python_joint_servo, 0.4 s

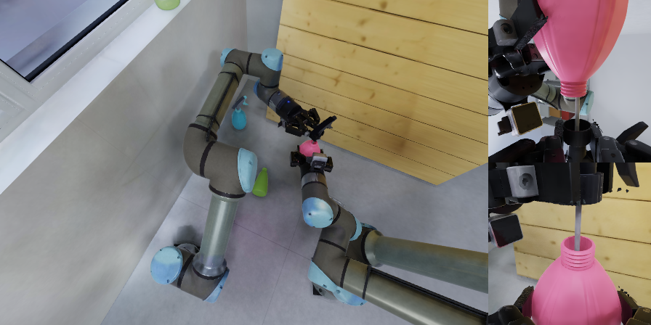R joints -21 -60 -149 -31 31 -124, 442 -173 281, 90 -8 -44, -9 -100 0, 81. L joints -105 -141 -36 -194 36 -170, 443 -171 391, -76 -64 11, 65 -76 1, 28. Camera 59 15 965, 41 7 -91, 9 -99 -4
right.servo_j([-0.374, -1.046, -2.602, -0.536, 0.537, -2.161])
right.gripper.move(0.081)
left.servo_j([-1.827, -2.463, -0.627, -3.392, 0.624, -2.961])
left.gripper.move(0.028)

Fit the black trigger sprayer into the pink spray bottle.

right.servo_j([-0.375, -1.039, -2.591, -0.548, 0.538, -2.164])
right.gripper.move(0.042)
left.servo_j([-1.827, -2.461, -0.643, -3.379, 0.624, -2.961])
left.gripper.move(0.000)
